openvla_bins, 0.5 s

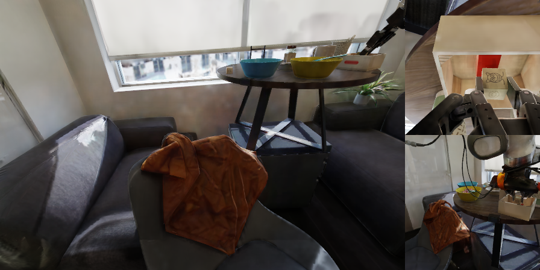R 740 -373 739, -21 56 80, -88 25 -40, 30. Camera 144, -5 -87 -49

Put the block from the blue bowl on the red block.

128 128 128 130 130 128 0
